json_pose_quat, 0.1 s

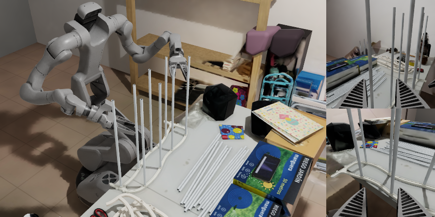R 276 -190 137, 65 57 -50, 66 -75 0, 58. L 350 128 317, 63 -75 -21, -77 -64 0, 57. Base. Camera 1255 -1252 1246, -49 66 -56, 80 59 0
{"right": {"position": [0.276, -0.190, 0.137], "rotation": [0.175, -0.812, -0.303, -0.466], "gripper": 0.058}, "left": {"position": [0.350, 0.128, 0.317], "rotation": [0.267, 0.703, -0.330, 0.570], "gripper": 0.057}, "base": [0.000, 0.000, 0.000]}

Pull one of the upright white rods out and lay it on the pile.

{"right": {"rotation": [0.174, -0.813, -0.303, -0.466], "gripper": 0.057}, "left": {"rotation": [0.267, 0.704, -0.329, 0.570]}, "base": [0.010, 0.000, 0.000]}
